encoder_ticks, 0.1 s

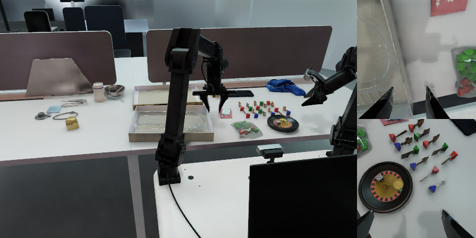R joints -30 72 50 -57 -43 -80, 258 -310 115, 42 52 -74, 80 -60 3, 87. L joints -38 106 87 -67 1 -21, 287 78 85, -2 -7 -100, -27 -96 8, 40. Camera -619 366 559, 87 -13 -48, -15 -99 0
1703,2869,2618,1401,1563,1133,87,1621,3256,3040,1290,2058,1810,40

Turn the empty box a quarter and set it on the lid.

1693,2871,2610,1400,1545,1146,88,1630,3269,3051,1283,2026,1769,40
